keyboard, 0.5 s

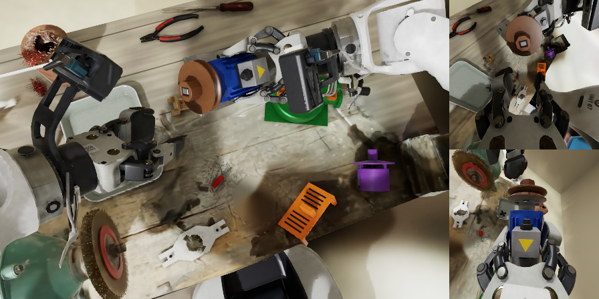R 28 431 204, -94 29 -16, -29 -48 83, 65. L -64 401 106, 64 60 47, 76 -41 -50, 43. Camera 703, 4 98 21, 100 -4 0

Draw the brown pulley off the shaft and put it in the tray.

R> x41 L> r30 w27 k2 q2 l7
